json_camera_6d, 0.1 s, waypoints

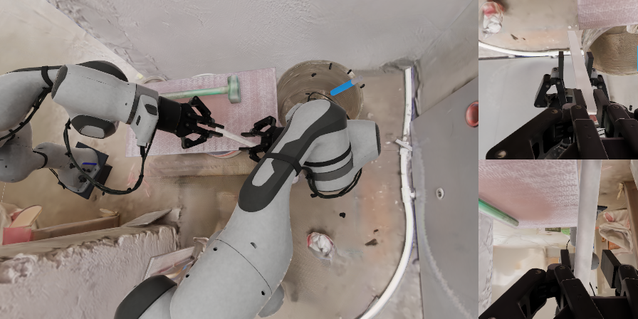R 17 -51 709, -76 -3 65, -15 98 -13, 39. L -57 -75 636, 81 20 55, 15 -98 14, 17. Camera 1149, -20 -16 -97
{"right": {"position": [0.017, -0.051, 0.709], "rotation": [0.633, 0.199, 0.748, -0.151, 0.980, -0.133], "gripper": 0.039}, "left": {"position": [-0.057, -0.075, 0.636], "rotation": [-0.563, 0.036, 0.826, 0.145, -0.979, 0.141], "gripper": 0.017}}

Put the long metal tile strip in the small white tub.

{"right": {"position": [0.017, -0.051, 0.708], "rotation": [0.634, 0.197, 0.748, -0.148, 0.980, -0.132], "gripper": 0.038}, "left": {"position": [-0.060, -0.076, 0.637], "rotation": [-0.581, 0.029, 0.814, 0.142, -0.980, 0.137], "gripper": 0.000}}
